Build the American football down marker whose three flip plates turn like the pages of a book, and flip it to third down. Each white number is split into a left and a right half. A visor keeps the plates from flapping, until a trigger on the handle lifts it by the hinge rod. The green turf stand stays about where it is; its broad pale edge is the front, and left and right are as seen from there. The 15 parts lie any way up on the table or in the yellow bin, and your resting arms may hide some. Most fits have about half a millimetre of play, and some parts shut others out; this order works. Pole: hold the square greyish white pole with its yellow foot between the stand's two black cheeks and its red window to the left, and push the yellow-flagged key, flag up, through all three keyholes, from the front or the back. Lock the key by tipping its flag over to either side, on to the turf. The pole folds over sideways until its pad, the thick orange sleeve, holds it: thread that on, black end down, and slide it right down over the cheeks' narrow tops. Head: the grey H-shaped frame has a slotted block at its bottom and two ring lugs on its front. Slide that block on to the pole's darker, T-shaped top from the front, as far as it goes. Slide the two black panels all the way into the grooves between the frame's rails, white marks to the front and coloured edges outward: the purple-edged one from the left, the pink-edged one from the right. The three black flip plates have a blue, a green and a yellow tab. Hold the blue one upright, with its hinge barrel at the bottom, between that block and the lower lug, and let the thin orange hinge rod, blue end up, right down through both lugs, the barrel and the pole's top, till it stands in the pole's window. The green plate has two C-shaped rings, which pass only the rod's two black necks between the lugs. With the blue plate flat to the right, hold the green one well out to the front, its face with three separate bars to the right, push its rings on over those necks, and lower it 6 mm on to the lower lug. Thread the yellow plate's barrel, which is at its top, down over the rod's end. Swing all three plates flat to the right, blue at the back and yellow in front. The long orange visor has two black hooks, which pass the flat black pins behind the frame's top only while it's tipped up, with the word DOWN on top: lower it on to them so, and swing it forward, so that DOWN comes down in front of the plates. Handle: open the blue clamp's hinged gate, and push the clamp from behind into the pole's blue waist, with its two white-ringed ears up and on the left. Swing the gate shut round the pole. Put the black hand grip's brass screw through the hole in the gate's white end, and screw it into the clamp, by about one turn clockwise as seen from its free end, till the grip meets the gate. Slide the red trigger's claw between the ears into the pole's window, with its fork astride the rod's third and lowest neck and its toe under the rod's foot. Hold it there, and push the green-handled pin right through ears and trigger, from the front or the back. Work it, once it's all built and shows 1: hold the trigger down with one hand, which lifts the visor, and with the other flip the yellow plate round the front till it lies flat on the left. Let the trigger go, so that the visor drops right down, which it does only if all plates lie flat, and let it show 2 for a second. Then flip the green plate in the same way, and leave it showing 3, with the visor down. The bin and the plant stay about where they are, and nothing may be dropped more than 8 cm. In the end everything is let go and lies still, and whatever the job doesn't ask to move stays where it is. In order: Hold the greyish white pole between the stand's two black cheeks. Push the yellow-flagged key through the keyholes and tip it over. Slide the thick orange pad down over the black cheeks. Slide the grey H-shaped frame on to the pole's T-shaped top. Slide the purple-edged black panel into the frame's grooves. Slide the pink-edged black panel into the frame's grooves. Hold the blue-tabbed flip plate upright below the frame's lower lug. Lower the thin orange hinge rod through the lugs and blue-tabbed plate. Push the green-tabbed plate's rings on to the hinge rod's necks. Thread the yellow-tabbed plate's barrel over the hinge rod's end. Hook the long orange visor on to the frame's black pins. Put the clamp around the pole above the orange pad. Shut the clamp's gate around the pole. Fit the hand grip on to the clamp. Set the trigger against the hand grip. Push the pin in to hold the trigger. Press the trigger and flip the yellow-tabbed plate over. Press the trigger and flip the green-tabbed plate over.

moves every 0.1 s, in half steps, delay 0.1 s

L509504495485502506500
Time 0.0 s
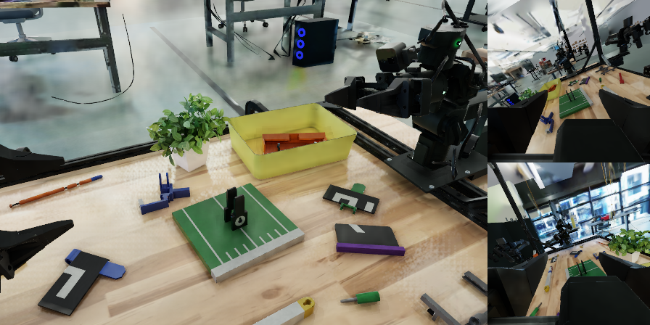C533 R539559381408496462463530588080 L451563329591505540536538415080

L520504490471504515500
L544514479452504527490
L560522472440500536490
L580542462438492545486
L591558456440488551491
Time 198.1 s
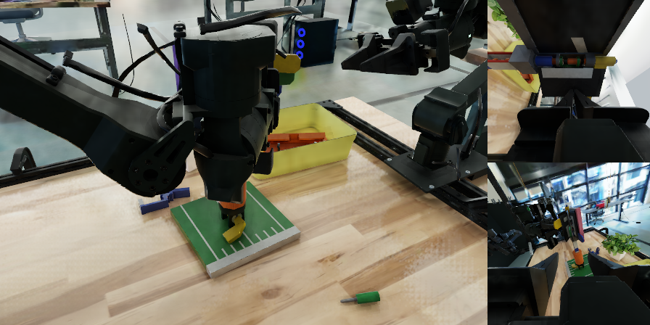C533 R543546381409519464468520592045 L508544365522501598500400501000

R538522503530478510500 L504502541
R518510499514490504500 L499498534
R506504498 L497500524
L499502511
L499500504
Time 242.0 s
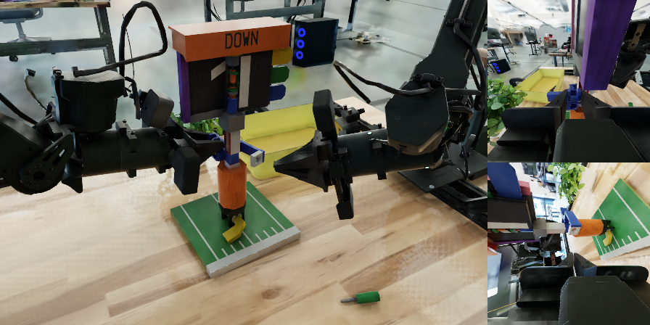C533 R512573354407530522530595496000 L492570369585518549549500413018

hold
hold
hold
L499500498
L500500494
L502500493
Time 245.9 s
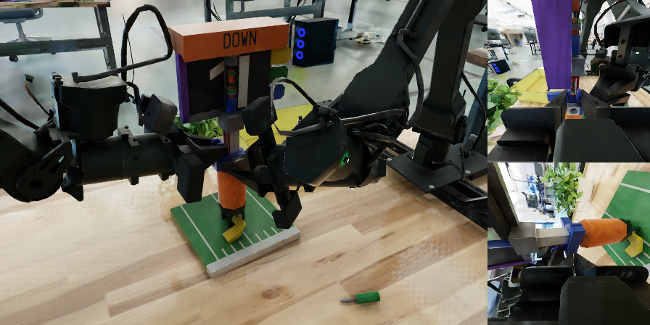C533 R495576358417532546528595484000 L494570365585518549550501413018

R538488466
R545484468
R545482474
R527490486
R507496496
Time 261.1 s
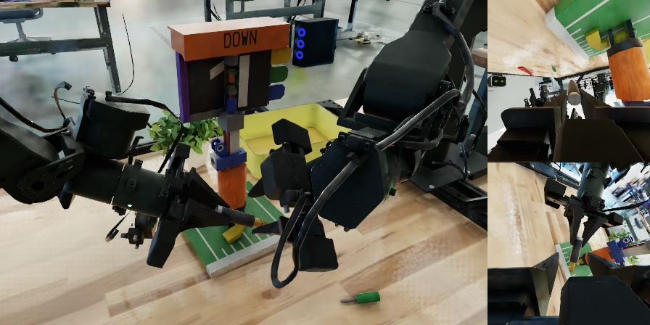C533 R502580338424560526482442579044 L496586344590542507500484599018

R494480531562454526500
R504474543569460528500
R520472561572474525500
R532470574573484522500
R534476565559492516500 L475492507505488490490
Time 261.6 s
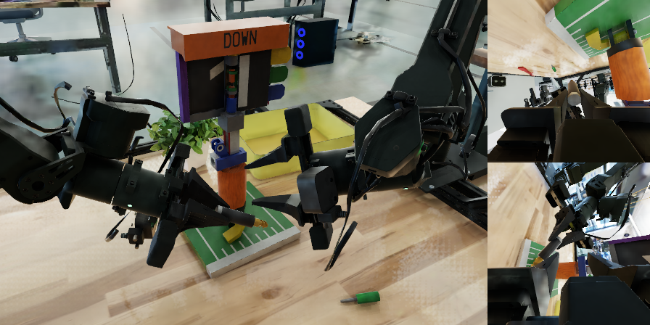C533 R505573351407527525480406527044 L496586344590542506500484599018

R528484552543498510500 L451484512511478480490
R514492527520500505500 L414466525520460467490
R505498509506500500500 L389452533524448460490
L402456535519448465490
L427464536512456471490
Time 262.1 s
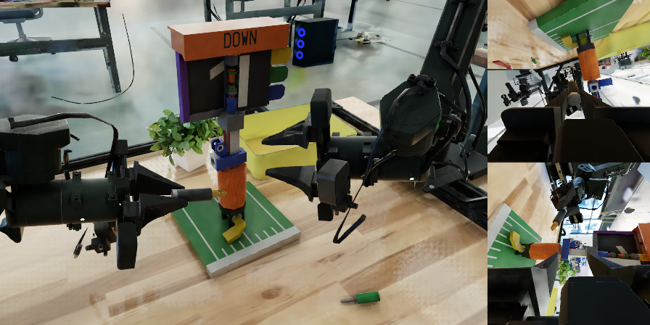C533 R508570358406517528485402508044 L478579349591519537468474591018

L482480530506476486490
L519492530503492495490
L525498515
L507498504
hold
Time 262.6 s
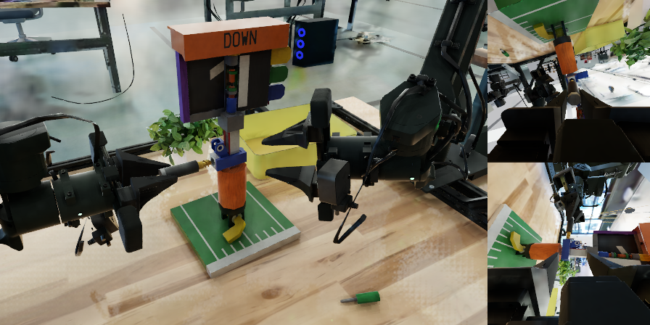C533 R508570357406517528484402508044 L476576355585509551452474584018

hold
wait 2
L501500502497496505490
L501500502494494508490
L501500502497496505490
hold
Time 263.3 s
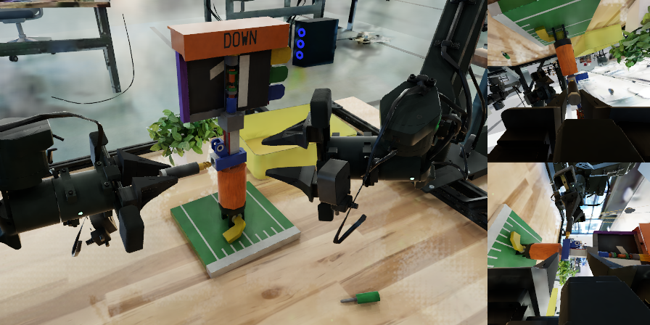C533 R508570357406517528484402508044 L476576355584513553452474583018

hold
hold
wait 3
L504500501
L507500502
L509498503498500501490
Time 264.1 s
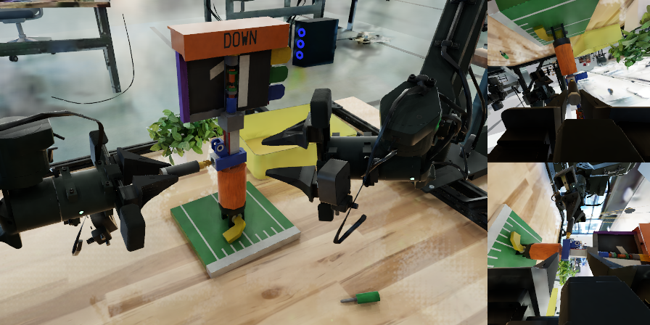C533 R508570357406517528484402508044 L476576356584512553451474583018

L508500506
L508498506
L510498505
L507500504
L506500505
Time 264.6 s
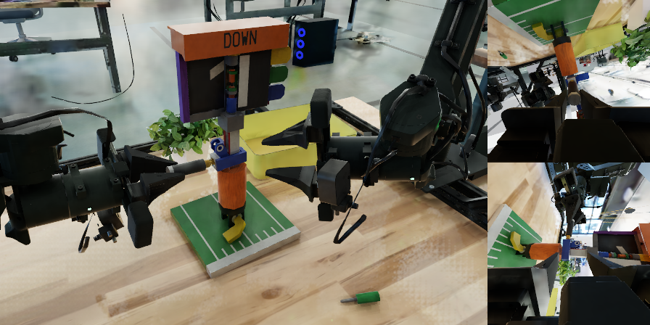C533 R508570357406517528484402508044 L478576357584513553451474583018

L508498506
L508500506
L507500504
hold
hold
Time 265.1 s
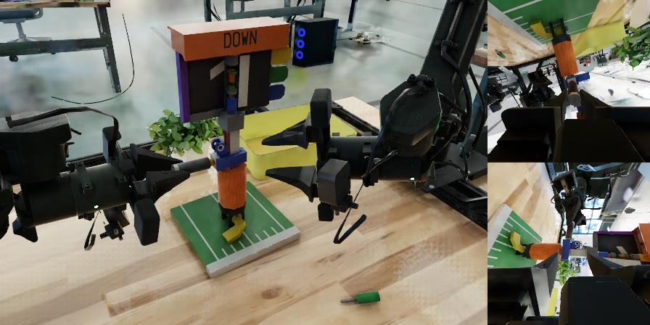C533 R508570357406517528484402508044 L480576358584513553451474583018

hold
L500500500
L498500499
L498500499
L498500499
hold
L500502500538502524490
L500500500576504546490
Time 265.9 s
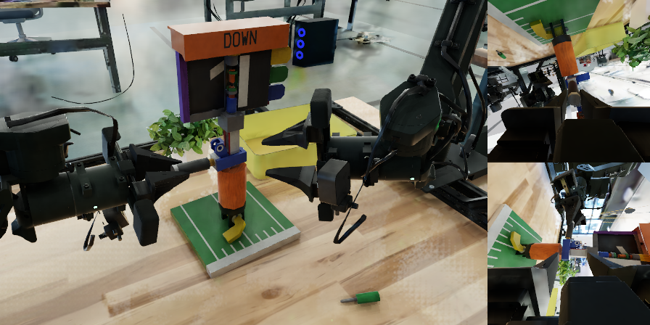C533 R508570357406517528484402508044 L479576358584513553452471583018

L500500500599506559490
L501500502597504559490
L501500502597504559490
L501500502597504559490
L500500500596506557490
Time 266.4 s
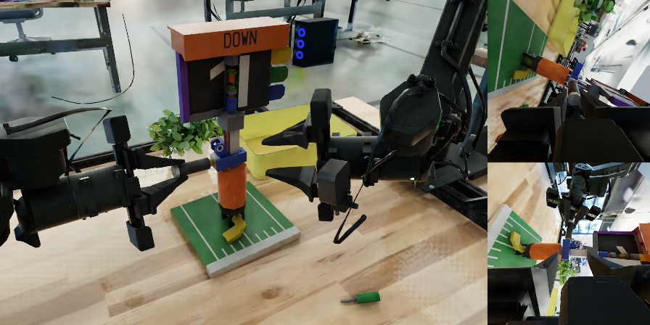C533 R508570357406517528484402508044 L480575358582509556495403523018

L500500500596506557490
L501500502597504559490
L502500499596504557490
L501500502596504557490
L500500500594506558490
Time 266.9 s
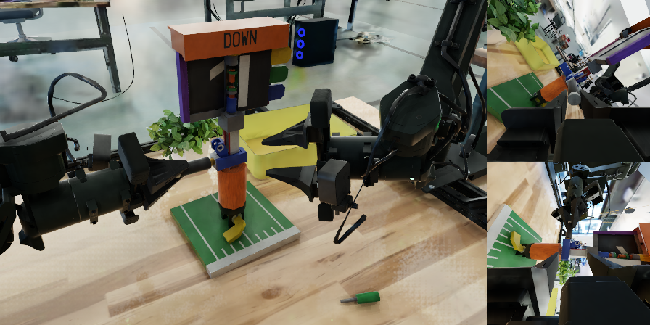C533 R508570357406517528484402508044 L480574358584504554540428443018

L502500499597506559490
L502502499597504559490
L502500501597504559490
L502500501596504557490
L500502500594506558490
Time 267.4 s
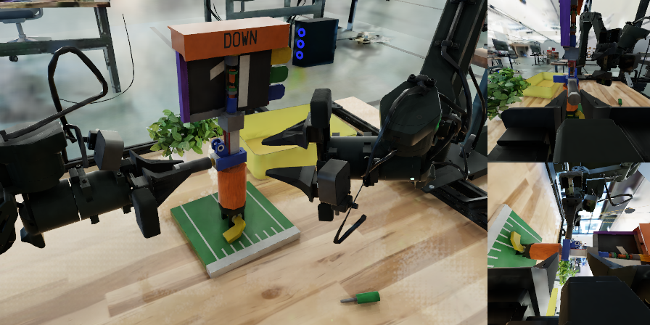C533 R508570357406517528484402508044 L480574358586503551550508414018

L499502498597506559490
L502500499597504559490
L502502501597504559490
L500500500500500500490
L500500500500500500490
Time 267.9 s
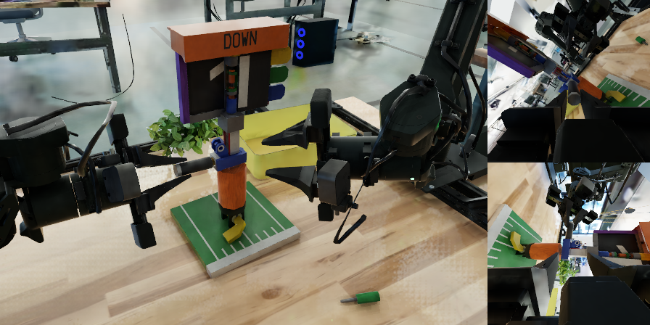C533 R508570357406517528484402508044 L481575357588506548522583449018

L500502500506500505490
L500500500522500512490
hold
hold
hold
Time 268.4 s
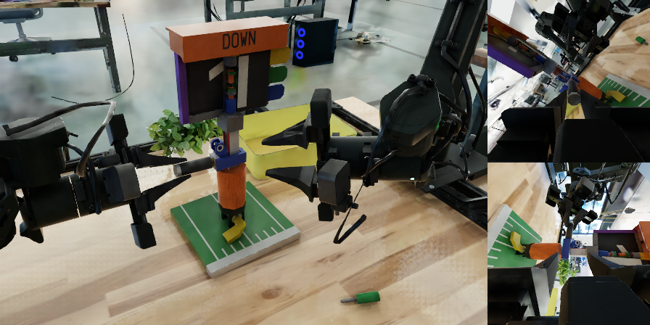C533 R508570357406517528484402508044 L481575357588505548523582448018

hold
hold
L500502500533502521490
L502502499568504540490
L502502499586504552490
L500502500586504550490
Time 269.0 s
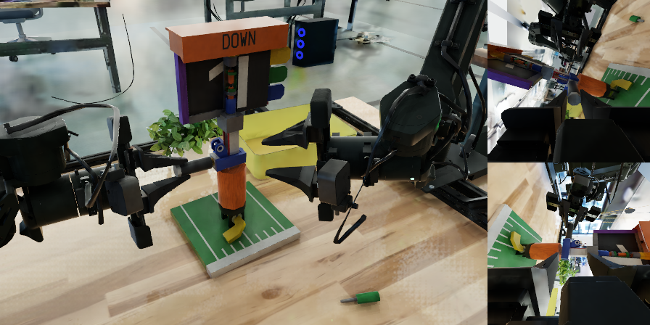C533 R508570357406517528484402508044 L481575357588507547506597475018

L500500500500500500490
L500500500500500500490
L499502498506500505490
L500502500518502511490
hold
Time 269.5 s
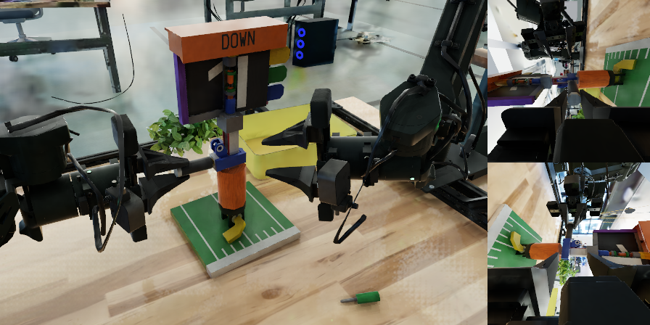C533 R508570357406517528484402508044 L481575357588508547493600498018

hold
hold
hold
L502500499500500500515
L500500500500498500515
L500500500462498476513
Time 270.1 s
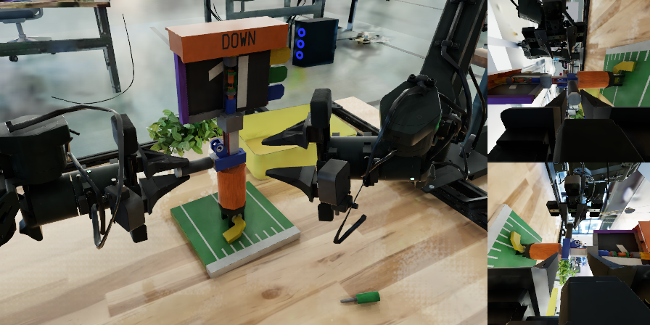C533 R508570357406517528484402508044 L481576357588508547493600496029

L501500502424498454500
L500500500403498441500
L500500500403496441500
L500500500403496441500
L500498500404496443500
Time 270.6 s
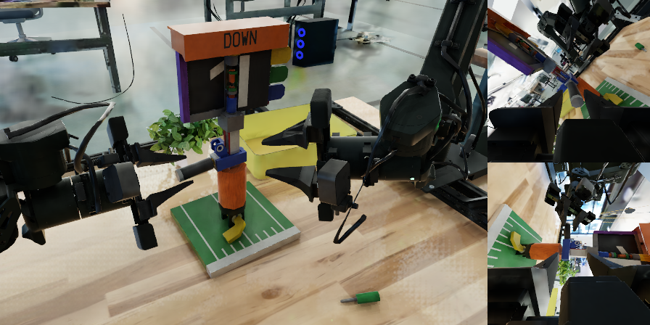C533 R508570357406517528484402508044 L481575357588504547531571437031

L500500500404498443500
L500502500404496443500
L498500501442498465500
L499498502481498487500
L501498502502500499468
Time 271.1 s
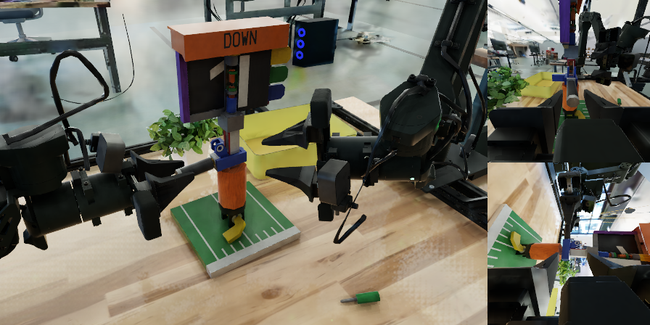C533 R508570357406517528484402508044 L481575358587502550550500413031

L500498500502500499468
L500500500500500500481
L500500500500500500482
L502498499500500500482
L501498502500498500482
